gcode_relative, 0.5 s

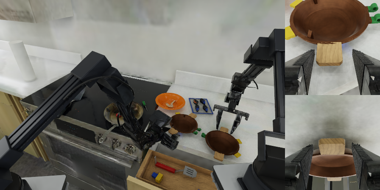R 354 -407 34, -42 27 -87, -55 -83 0, 54. L 357 -168 29, 58 -73 -37, -79 -62 -1, 53. Camera -186 16 596, 84 -6 -54, -8 -100 0

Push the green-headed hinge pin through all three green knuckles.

T1 G91 G1 X30.9 Y24.7 Z33.3 A-4.8 B-5.2 C5.9 S53.6
T2 G91 G1 X-1.3 Y-1.1 Z0.5 A0.0 B0.0 C0.0 S54.2
